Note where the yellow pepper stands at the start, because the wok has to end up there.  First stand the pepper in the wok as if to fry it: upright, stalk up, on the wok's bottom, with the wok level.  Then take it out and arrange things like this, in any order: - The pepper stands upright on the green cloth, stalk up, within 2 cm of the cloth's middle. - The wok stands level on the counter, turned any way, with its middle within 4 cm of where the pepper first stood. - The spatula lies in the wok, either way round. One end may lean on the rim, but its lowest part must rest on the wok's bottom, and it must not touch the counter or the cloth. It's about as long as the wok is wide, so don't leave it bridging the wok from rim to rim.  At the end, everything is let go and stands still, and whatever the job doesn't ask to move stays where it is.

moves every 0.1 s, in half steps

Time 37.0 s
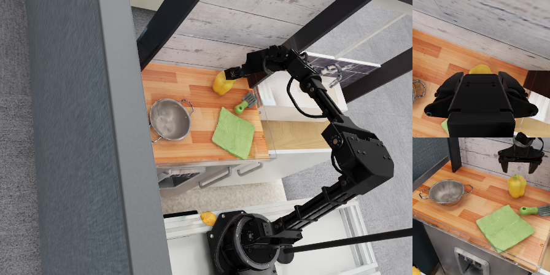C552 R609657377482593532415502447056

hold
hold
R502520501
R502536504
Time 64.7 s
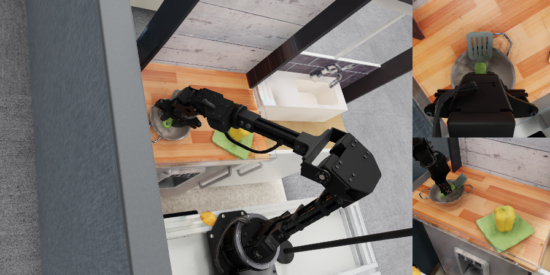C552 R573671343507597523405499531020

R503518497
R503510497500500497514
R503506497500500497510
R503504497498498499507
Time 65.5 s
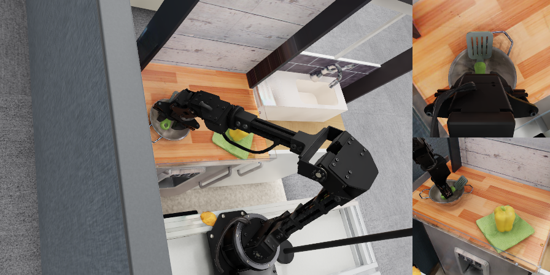C552 R574673343508597523405500531030

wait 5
R501472498
R503442500
R510442501496496507500
R515448504496492517500
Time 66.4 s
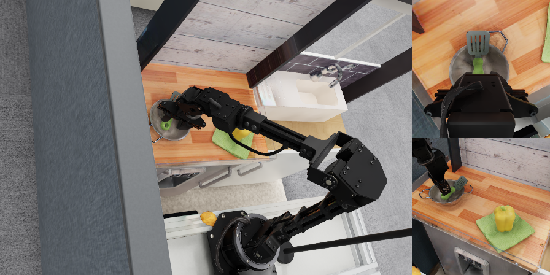C552 R574667341505598520403500526030

R532462506489488522494
R543474505488486524494
R534486503493496515500
R530488502492496512500
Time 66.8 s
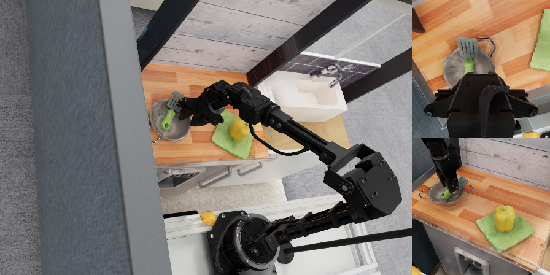C552 R580663341492599512402490518025

R527492499490490515500
R530492502493494515500
R523492501495498509500
R516496500495498506500
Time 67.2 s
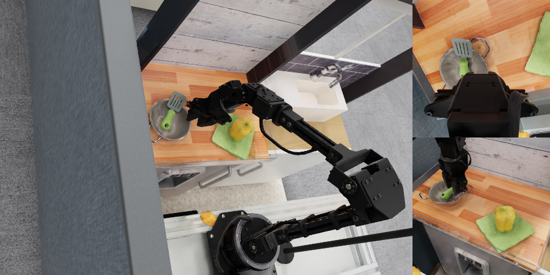C552 R584662342484598507402483513025

R511500499496496507500
R510506498495498506500
R504510498
R501512498497498503500
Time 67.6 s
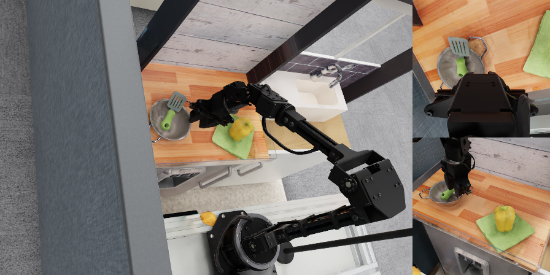C552 R586663341481598505403480512025

R500510497
R501508498
hold
hold
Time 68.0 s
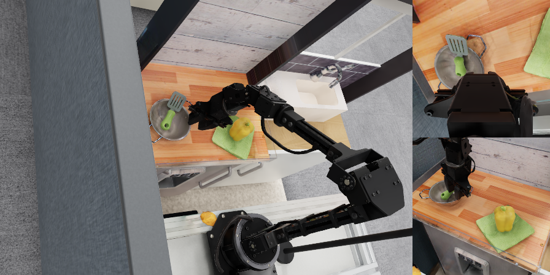C552 R586665341480598503403480511025

hold
R496512499500498503500
R493528496499496502500
R494530495
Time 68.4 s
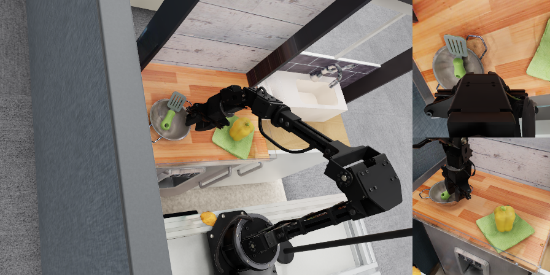C552 R585668341479598503403479510025

R493526496
R493520499
R494520498
R496512499
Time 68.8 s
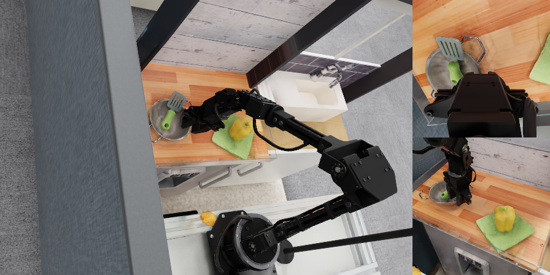C552 R585672341479598503403479511025

R496508499
R496502499502498501494
R496500499502498501494
R496500499500500500487
